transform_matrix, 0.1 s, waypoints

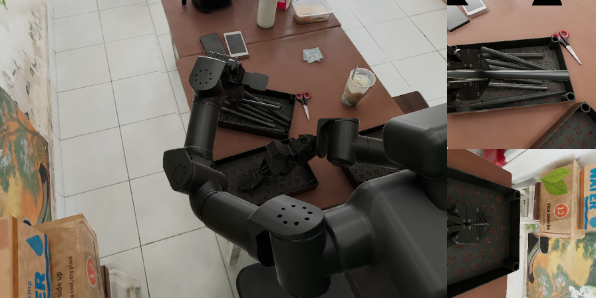R 314 202 21, -3 76 -65, 100 5 1, 0. L 590 130 100, 26 -27 -93, -73 57 -37, 15. Camera -78 385 987, 48 -14 -86, -29 -96 0
right matrix: -0.041 0.999 -0.030 0.314 0.653 0.049 0.755 0.202 0.756 0.012 -0.654 0.021; gripper: 0.000
left matrix: -0.628 -0.732 0.263 0.590 -0.777 0.571 -0.266 0.130 0.045 -0.372 -0.927 0.100; gripper: 0.015

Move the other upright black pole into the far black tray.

right matrix: -0.026 0.999 -0.034 0.312 0.667 0.043 0.744 0.198 0.744 -0.003 -0.668 0.015
left matrix: -0.639 -0.715 0.283 0.600 -0.769 0.604 -0.210 0.121 -0.021 -0.351 -0.936 0.092; gripper: 0.000
